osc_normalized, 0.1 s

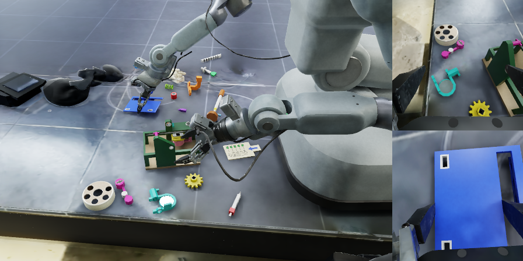R 600 -300 14, 37 -10 -92, -25 -97 0, 84. L 412 191 216, 80 -16 -58, -16 -99 4, 101. Camera 368 863 873, -1 -76 -65, -100 2 0

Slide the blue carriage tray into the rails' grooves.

[-0.014, -0.002, 0.045, 0.041, -0.002, 0.017, 0.15, -0.024, 0.009, 0.022, -0.040, 0.004, -0.029, -1.00]
